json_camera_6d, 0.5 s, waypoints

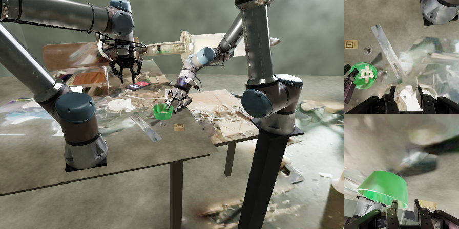R 0 -23 1093, -37 83 -40, 93 35 -13, 34. L -195 -147 1033, 0 87 49, -100 4 -7, 42. Camera 876, 0 -87 -50
{"right": {"position": [0.000, -0.023, 1.093], "rotation": [-0.035, 0.423, 0.905, 0.927, 0.353, -0.129], "gripper": 0.034}, "left": {"position": [-0.195, -0.147, 1.033], "rotation": [0.076, 0.493, -0.867, -0.997, 0.040, -0.065], "gripper": 0.042}}

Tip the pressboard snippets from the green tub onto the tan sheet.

{"right": {"position": [0.000, -0.019, 1.094], "rotation": [-0.036, 0.428, 0.903, 0.927, 0.352, -0.130], "gripper": 0.000}, "left": {"position": [-0.195, -0.147, 1.033], "rotation": [0.068, 0.496, -0.866, -0.998, 0.034, -0.059], "gripper": 0.042}}
